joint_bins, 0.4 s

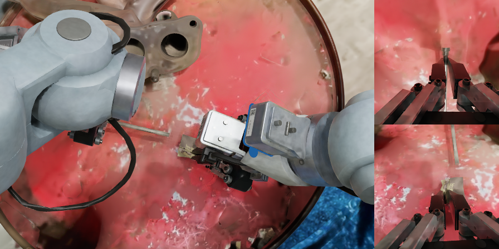R joints 2 85 -81 93 76 -24 20, 305 297 29, 14 68 -72, 98 -20 0, 9. L joints 154 9 -89 -114 -163 -31 -58, 352 435 48, 16 24 -96, 97 -20 11, 7. Camera 145 201 701, 29 16 -94, 4 -99 -15

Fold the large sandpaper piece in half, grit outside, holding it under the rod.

126 129 127 125 126 130 127 0 128 128 128 128 128 128 128 0
